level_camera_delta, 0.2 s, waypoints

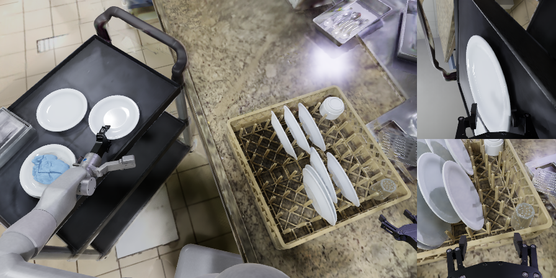R 544 810 121, -16 58 80, 98 1 19, 71. L -389 949 458, 9 41 91, -3 91 -41, 48. Camera 1026, 0 91 42, 100 0 0

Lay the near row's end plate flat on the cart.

L499498482500500499501
